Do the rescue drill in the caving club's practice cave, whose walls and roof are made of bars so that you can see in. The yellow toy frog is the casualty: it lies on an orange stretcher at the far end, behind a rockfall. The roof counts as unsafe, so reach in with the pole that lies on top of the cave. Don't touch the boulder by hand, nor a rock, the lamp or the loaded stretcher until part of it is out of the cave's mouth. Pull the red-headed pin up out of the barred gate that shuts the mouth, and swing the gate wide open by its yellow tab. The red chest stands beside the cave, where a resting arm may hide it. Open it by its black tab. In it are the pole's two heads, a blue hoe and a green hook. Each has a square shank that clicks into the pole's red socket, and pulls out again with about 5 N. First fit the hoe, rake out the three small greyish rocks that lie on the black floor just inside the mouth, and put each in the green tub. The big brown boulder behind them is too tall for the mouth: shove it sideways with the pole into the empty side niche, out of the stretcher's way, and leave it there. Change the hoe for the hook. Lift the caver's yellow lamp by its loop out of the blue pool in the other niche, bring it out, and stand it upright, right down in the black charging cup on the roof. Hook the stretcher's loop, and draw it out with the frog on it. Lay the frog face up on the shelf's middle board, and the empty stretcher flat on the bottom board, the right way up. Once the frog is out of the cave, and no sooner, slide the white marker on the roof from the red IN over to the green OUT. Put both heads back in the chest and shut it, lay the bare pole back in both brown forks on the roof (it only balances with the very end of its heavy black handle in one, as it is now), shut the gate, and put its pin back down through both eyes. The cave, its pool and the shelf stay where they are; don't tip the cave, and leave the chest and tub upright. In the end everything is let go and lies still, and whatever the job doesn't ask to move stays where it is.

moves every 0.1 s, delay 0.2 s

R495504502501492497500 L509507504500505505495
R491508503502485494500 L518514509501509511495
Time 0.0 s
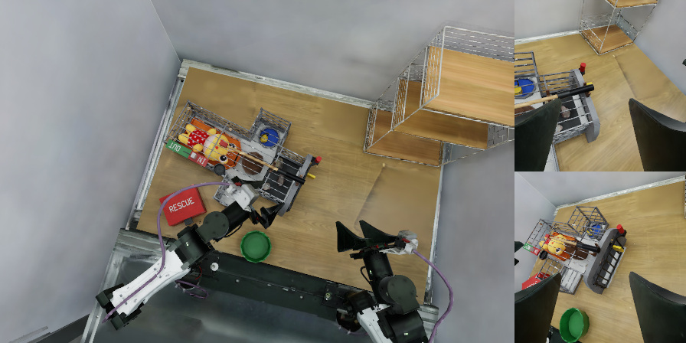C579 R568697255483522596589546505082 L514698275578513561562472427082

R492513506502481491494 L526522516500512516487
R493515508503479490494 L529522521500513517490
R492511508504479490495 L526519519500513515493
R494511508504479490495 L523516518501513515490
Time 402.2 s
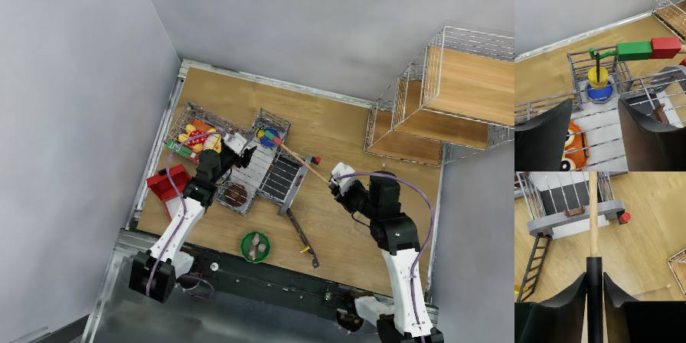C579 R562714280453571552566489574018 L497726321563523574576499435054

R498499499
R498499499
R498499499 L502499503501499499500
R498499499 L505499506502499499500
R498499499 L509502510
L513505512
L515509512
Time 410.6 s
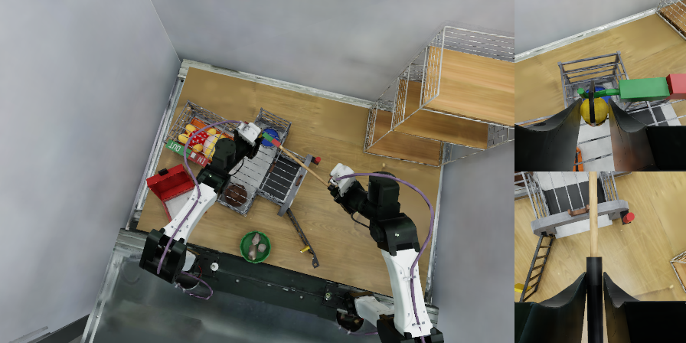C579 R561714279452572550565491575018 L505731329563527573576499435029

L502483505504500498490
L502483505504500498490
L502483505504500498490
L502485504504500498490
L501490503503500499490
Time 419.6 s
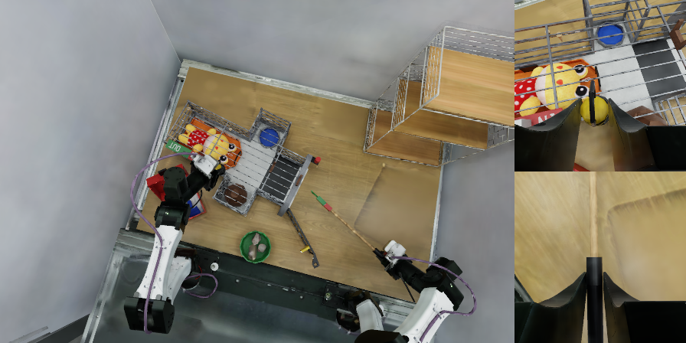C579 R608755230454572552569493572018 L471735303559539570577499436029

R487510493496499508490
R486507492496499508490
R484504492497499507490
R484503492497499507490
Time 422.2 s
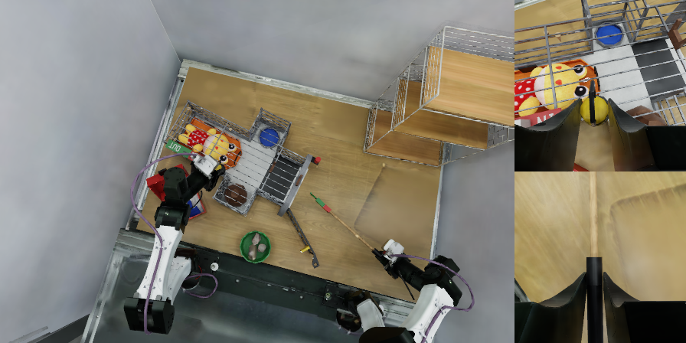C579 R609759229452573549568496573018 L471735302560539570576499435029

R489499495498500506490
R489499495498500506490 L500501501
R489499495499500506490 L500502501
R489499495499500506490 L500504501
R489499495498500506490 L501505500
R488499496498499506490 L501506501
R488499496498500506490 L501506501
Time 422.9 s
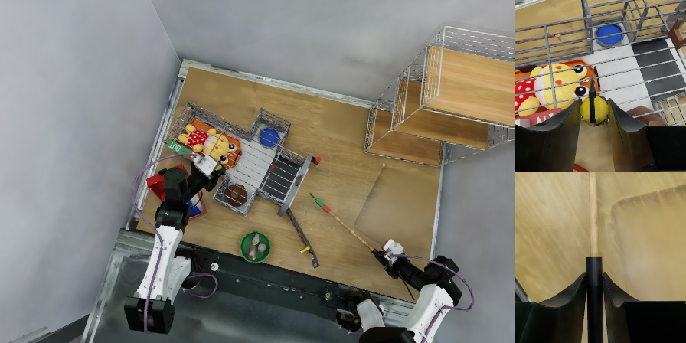C579 R608759229452572549568496573018 L471735302560539570576499435029

R489499496498500506490 L500506502
R489499495498500506490 L500506502
R489499495499500506490 L500505502
R489499495498500506490 L500503502
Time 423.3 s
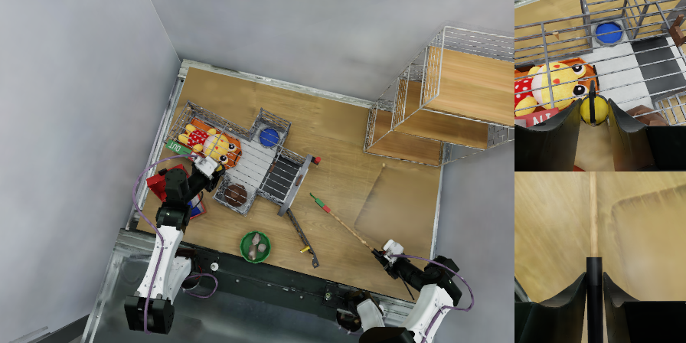C579 R608759229452572549568496573018 L471737302560539570576499435029

R489499495498500506490 L500502502
R489499496498500506490 L500502502
R489499496498500506490 L500503502
R489499496498500506490 L500503502
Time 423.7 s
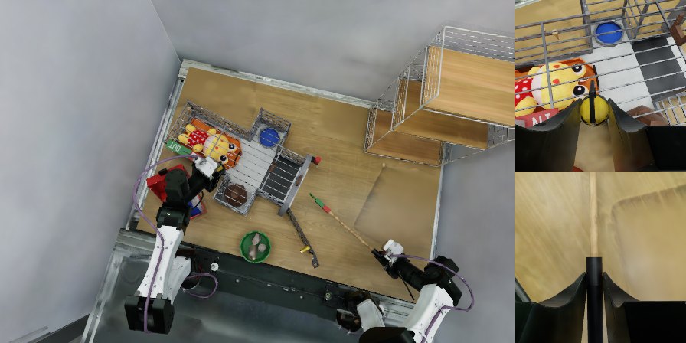C579 R608759229452572549568496573018 L471737302560538570576500435029

R489499496498500506490 L500503502
R489499495498500506490 L499503502
R489499495498500506490 L499503502
R489499495498500506490 L499503502
R489499496498500506490 L499503502
R489499496499500506490 L499503502
R490499496499500505490 L499503502
R491499497499500505490 L499503502
R492499497499500504490 L499502501
R492499498499500504490
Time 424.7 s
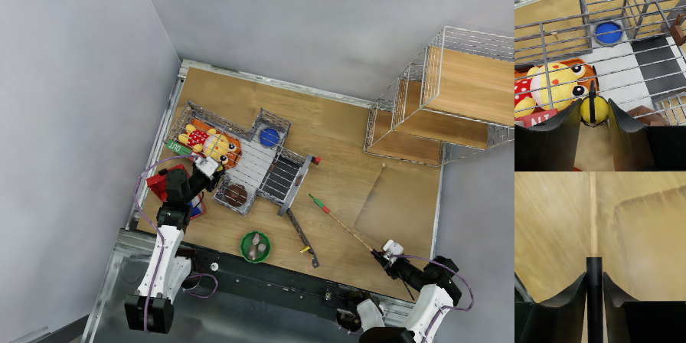C579 R608759228451572549568497573018 L472738302560539570576499435029

R493499498500500504490
R493499498500500504490
R493499498500500504490
R492499498500500504490
R492499498499500504490
R493499498500500504490
R494498499500500503490
R494498499500500503490
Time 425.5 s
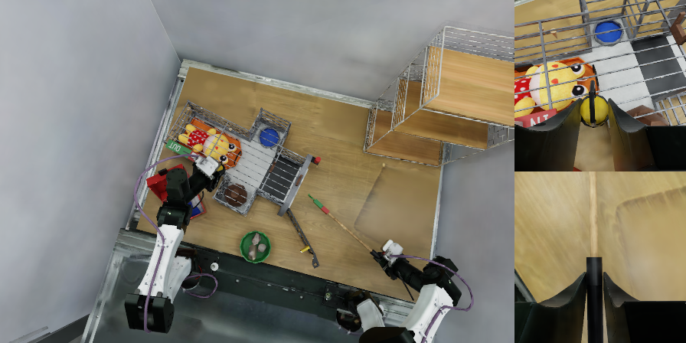C579 R607759228450572548568498573018 L472738302560539570576499435029

R494498499500500503490
R495498499500500503490
R495498499500501503490
R495498500
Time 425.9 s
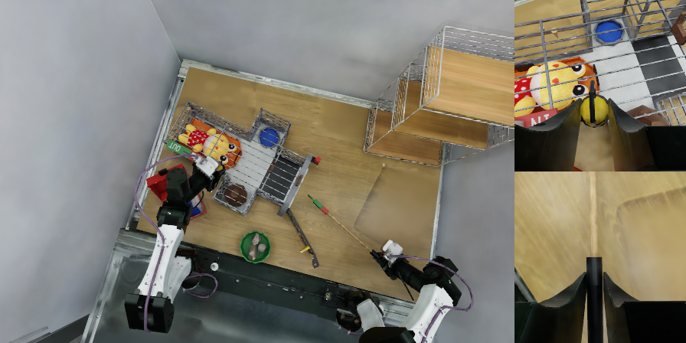C579 R607759228450572548568499573018 L472738303560539570576499435029

R495499500
R495499500
R495498500
R495499500 L500500500
R496498500 L501501501
R496498500 L501502502
R496498500 L502503502
R495498500 L502505502
R495498500 L503507503501500498490
R495498500 L502507502502500497490
R496498500 L502506501504500495490
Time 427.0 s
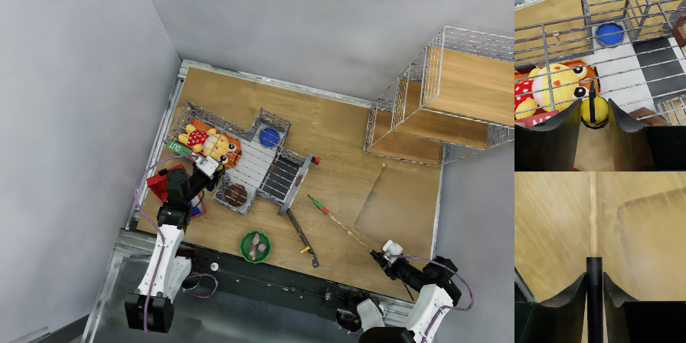C579 R607759228450572548568499573018 L472738303560538571576501435029

R496498500 L501502501506500494490
R496499500 L500499500507500492490
R496499500 L500499498507501492490
R497499500 L500499498506502492490
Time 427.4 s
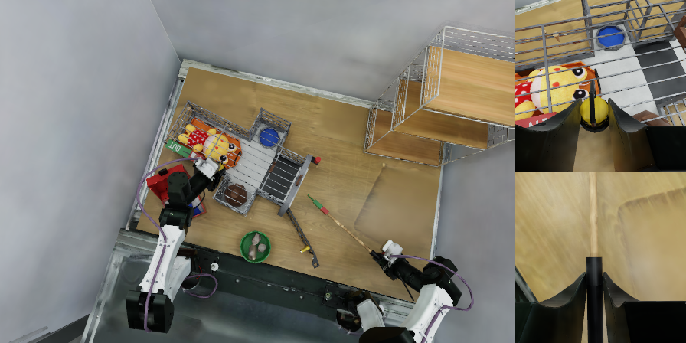C579 R607759228450572548568499573018 L472740304560533573577501436029

R497498500 L500500498504502494490
R497498501 L501500498502502496490
R497498501 L501500499500501497490
R497498501
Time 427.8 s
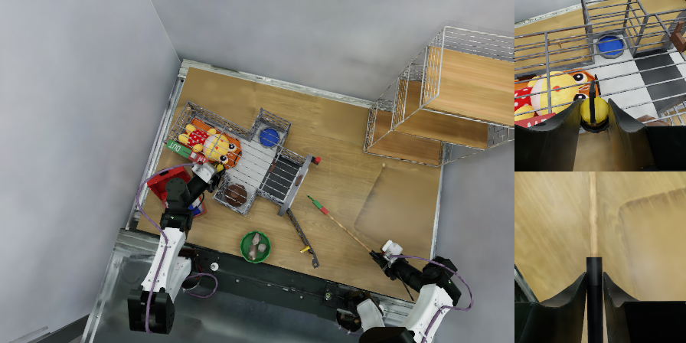C579 R606759228449572548568500573018 L472740303562524575577501436029

R497498501
R497498501
R497498501
R497498501
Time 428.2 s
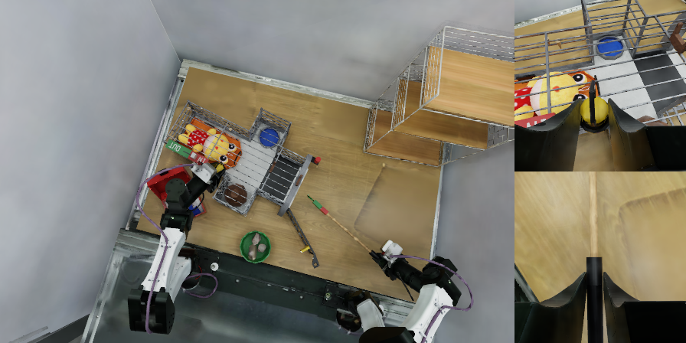C579 R606759228449572548568500573018 L472740303562523575577500436029

R497498501
R498498501
R498498501
hold
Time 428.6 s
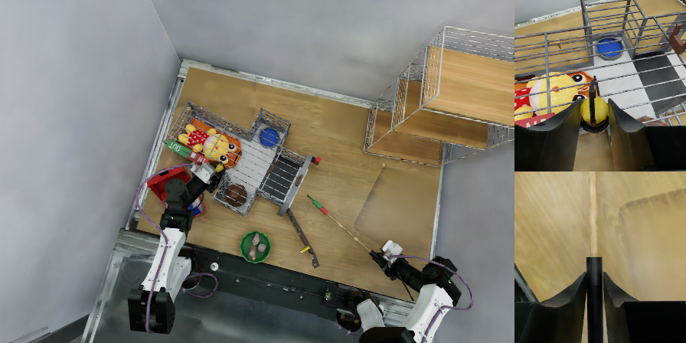C579 R606759228449572548568500573018 L472739303563523575577499436029

hold
hold
hold
R499499511501500500490 L501501499500501500521
R499498523502501500490 L500501499500501500521
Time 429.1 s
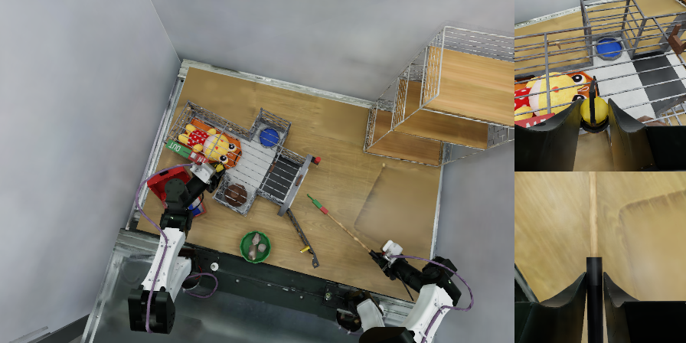C579 R606758228449571548568500573018 L472739303563523574576499436029

R494496536504499499490 L500501499500500500518
R494494546505498497490
R499494540506499497490 L498502500
R497493542506500496490 L498501500
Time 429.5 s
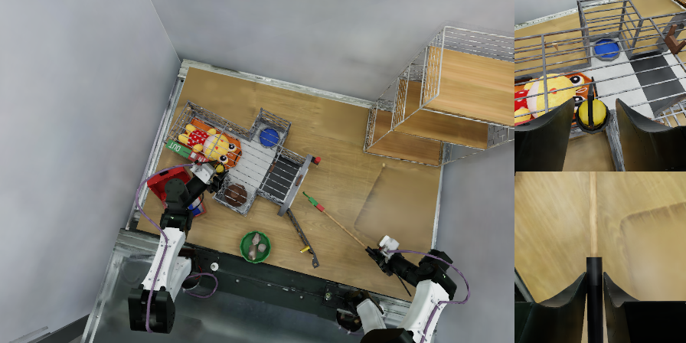C579 R602758232446570546566502575018 L473739303564522573575499434049

R494492545506501497490 L498501501
R497493539506501496490 L498501501
R492492541506500496490 L496504494497500501500
R491492544506501495490 L494507487494501502500
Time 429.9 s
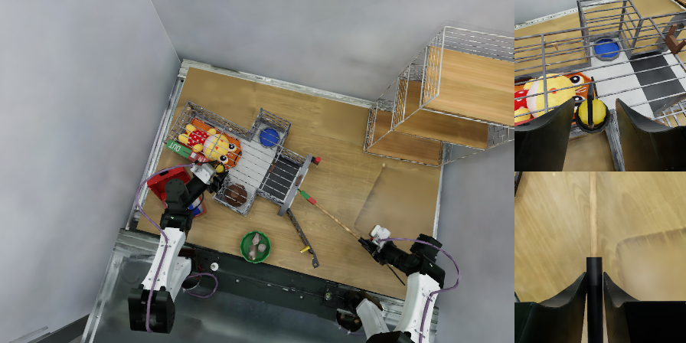C579 R596758240443570544563503578018 L473739303564522573575499434049

R485492549506500494490 L489504480494501502500
R480493552507499494490 L485500475494501502500
R483493553507501493490 L484496473495501502500
R485492555508502493490 L484496474495501502500
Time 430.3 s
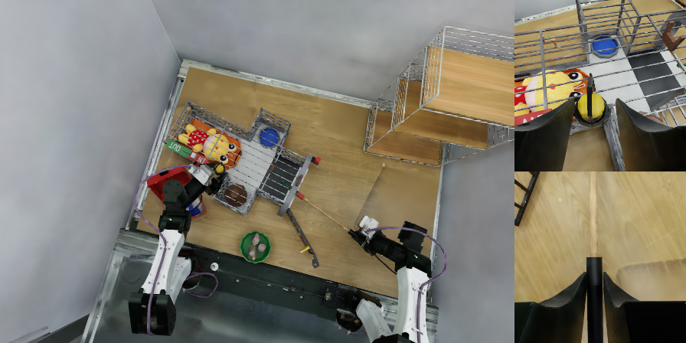C579 R587758247440569540559504581018 L471739301565523573575497434049

R495491548508503493490 L490501480495502502500
R493489550509503493490 L487499483495499502500
R489489551510503494490 L483495484496496502500
R482489555510501494490 L488491486496489503508
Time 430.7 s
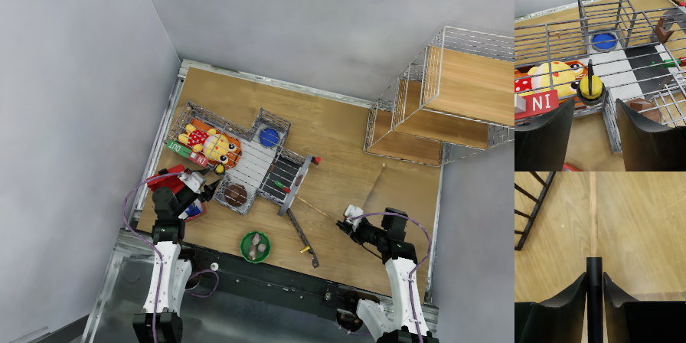C579 R578759254438570537555505583018 L467736295565523573575496434049

R476489558511500495490 L497487487497484505508
R478489557511501495490 L510488489497484505512
R480490555512502495490 L513490491497482505507
R483491549512503495490 L510493494496481505510
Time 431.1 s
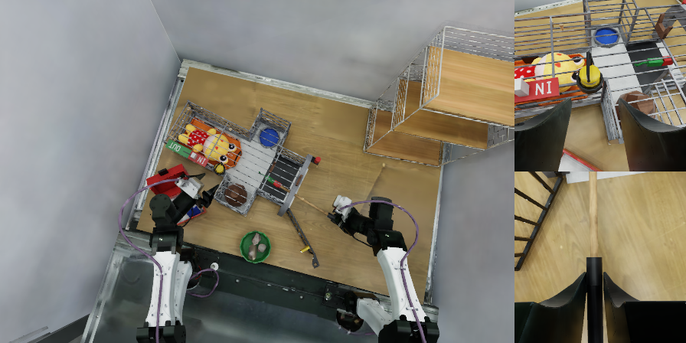C579 R571759261437570534553507585018 L464735291561525575578496438056

R485491545512503495490 L508493496496481504506
R488492542512504496490 L506491497497482504510
R490491541513504496490 L503489498499483504507
R493490539513504496490 L500488499500484503505
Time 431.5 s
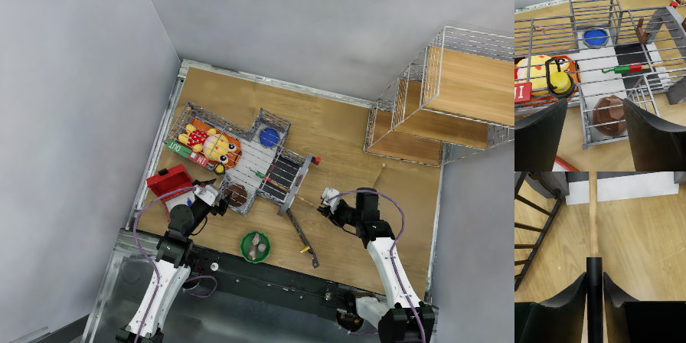C579 R562760267437571531550507586018 L476733284557529577581498441068

R495492535512504496490 L498489501500485503507
R497493533511503496490 L496490502500487502506
R498494531511503496490 L496490503500488502505
R499494530510503496490 L496490502500490502500
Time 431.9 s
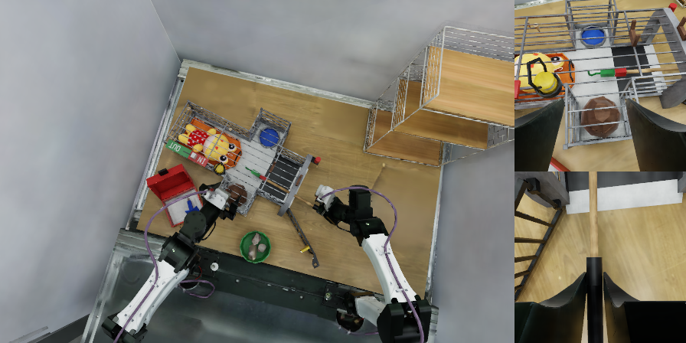C579 R558762269437572530551508586018 L481732282552531580584499446076

R499494529510502497490 L497489502501491502500
R499494529510502497490 L498488501501492501500
R498494529510502497490 L498488501501492501500
R498492529511502497490 L496488502501493501500
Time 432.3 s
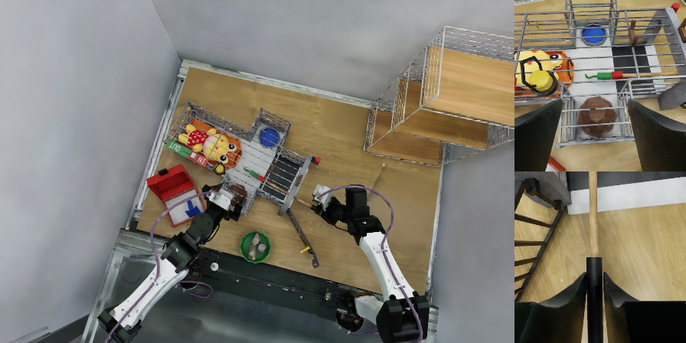C579 R557763269438573529551510586018 L483732281548532581586499449079

R499490530512502497490 L493488503502493501500
R501489531513502497490 L491490504502493501500
R502489531513503497490 L492490503502494501500
R502489531513503497490 L493490503502495501500
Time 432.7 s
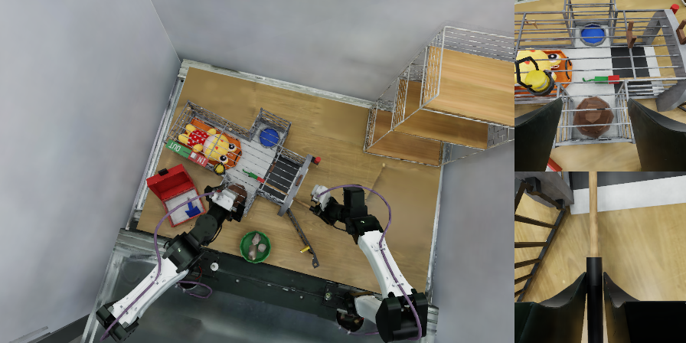C579 R556765268437573527550512586018 L485731280547533582587499451079

R502489531513503497490 L493490502502495501500
R503489530513502496490 L493490503502495501500
R503490530512502496490 L493490503502495501500
R503490530512502496490 L493490503502496501500
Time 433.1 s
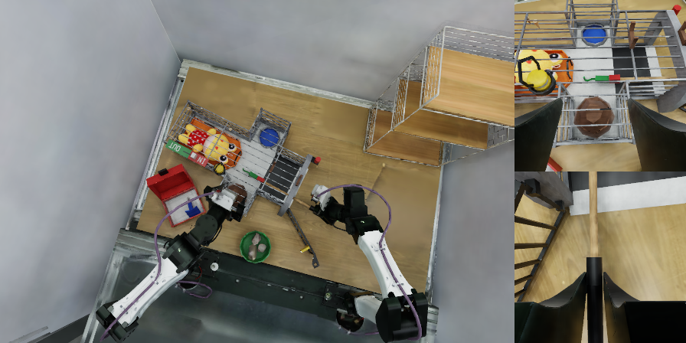C579 R556764268437573527550512586018 L484731281546533583588499452079

R503489530512502497490 L493490502502496501500
R503489530512502497490 L493490502502496501500
R502489530512502497490 L493490502502496501500
R502489529512502496490 L493490502502496501500
R503490529512502496490 L493490502502496501500
R503489529512502497490 L494491502501496501500
R503489529512502497490 L496493502501497501500
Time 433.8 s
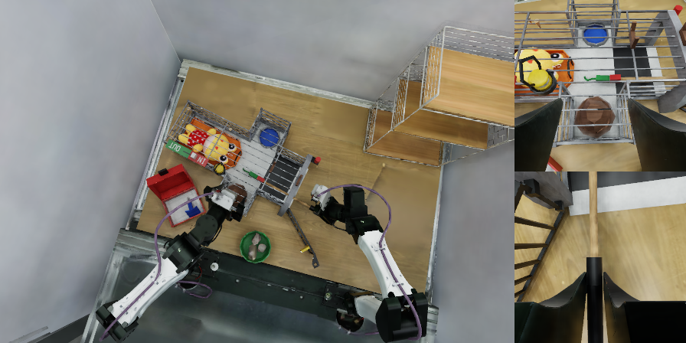C579 R556764268437573527551511586018 L484731281545533583588499452079

R503489530512502497490 L497497501
R502489529512502497490 L498499500
R503489530512502497490
R502489530512502497490
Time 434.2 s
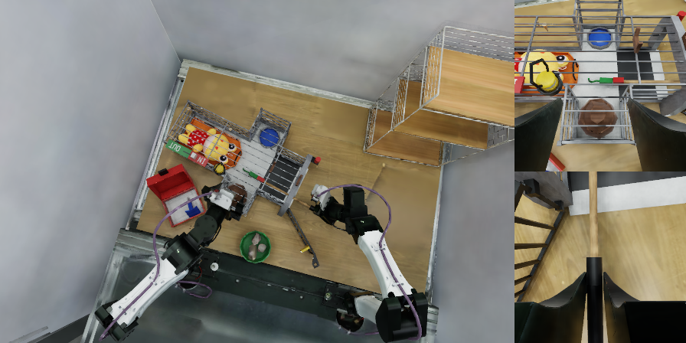C579 R556764268438573527551511586018 L483729281543532585589500455079

R502490529512502497490
R502489529512502497490
R503489529512502497490
R503489529512502497490
R503489529512502497490
R502490529512502497490
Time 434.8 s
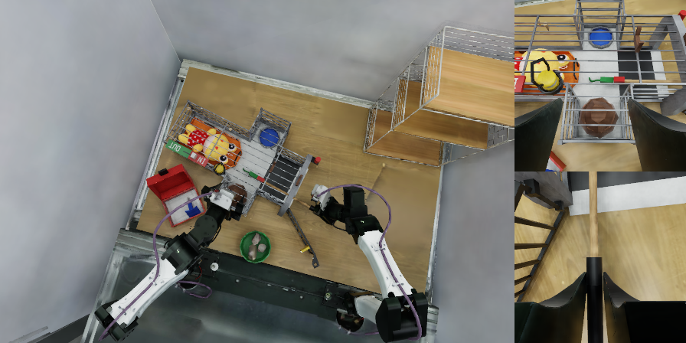C579 R556764268438573527551511586018 L483729281542532585589500455079

R502489529512502497490
R502490528512502497490
R502491525511502497490
R502492524510502497490
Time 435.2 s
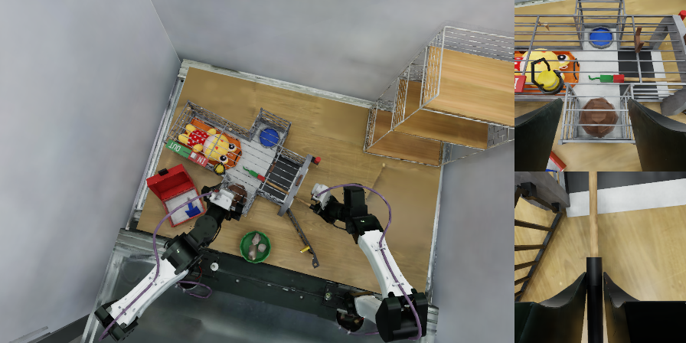C579 R556764270438573529551510585018 L483729281542532585590500455079

R502492523510501497490
R501492523510501498490
R501492523510501498490
R501492522510501498490
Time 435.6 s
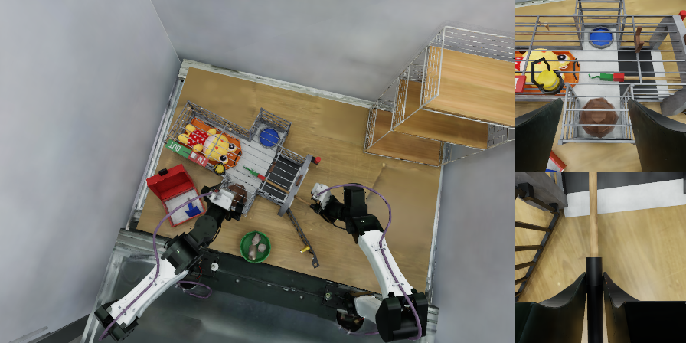C579 R557764270439573529551509585018 L483729281542532585590500455079

R501492522510501498490
R501492523510501498490
R501492522510501498490
R501492522510501498490
R501492523510501498490
R501492522510501498490
R501492522510501498490
R501492522510501498490
R501492522510501498490
R501492522510501498490
R501492521509501498490
R500493517507501499490
R500495511505500499490
R500498506503500499490
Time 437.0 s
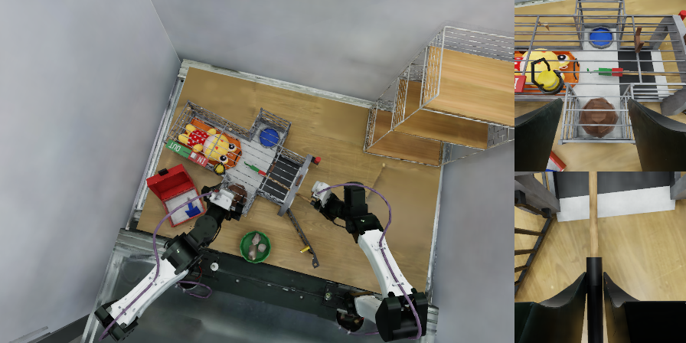C579 R557763273440572533552504585018 L483729281542532585590500455079

R500499504
R500499504
R499499504
R499499504
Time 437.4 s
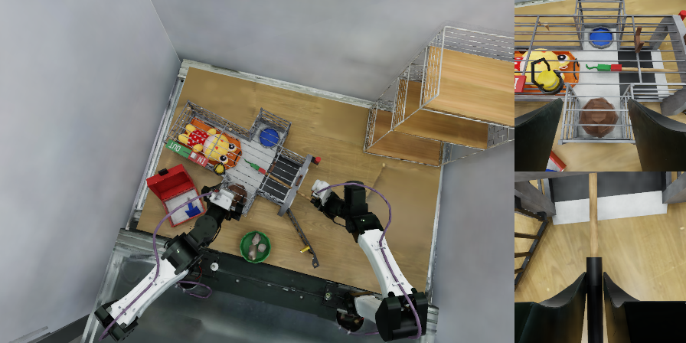C579 R557762275440572535552502585018 L483729281542532585590500455079

R499499504
R500499503
R500499503
R500499503
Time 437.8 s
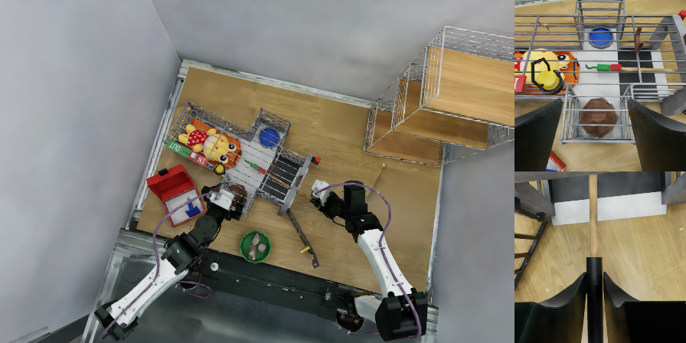C579 R557762275440572535552502585018 L483729281542532585590500455079

R500499503
R500499503
R500499503
R500499502
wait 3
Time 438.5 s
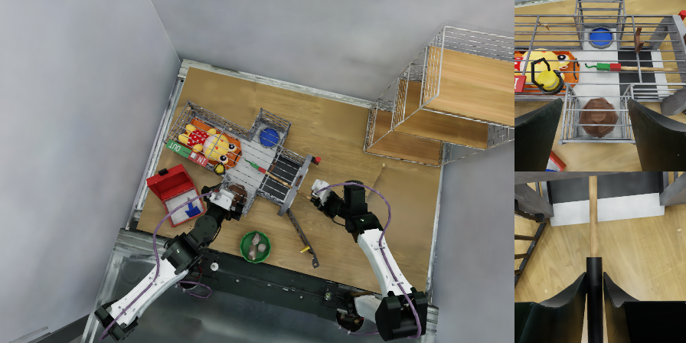C579 R557762275441572536552501585018 L483729281542532585590500455079

R499499502
R497499503501501500490
R495499503
R492500502
R491501501
R490501501
R490500503
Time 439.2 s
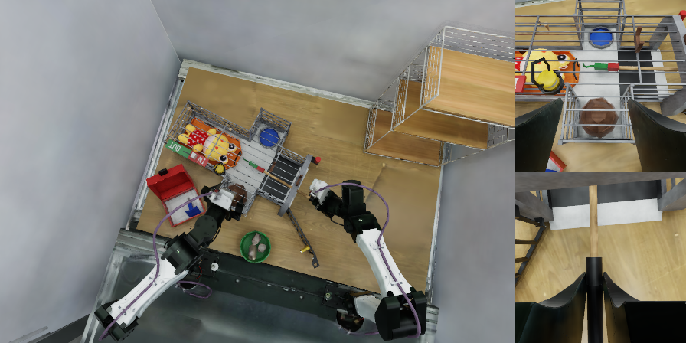C579 R555762276441572537552499586018 L483729281542532585590500455079

R490499505500502500490
R490498507
R490497507
R491498507
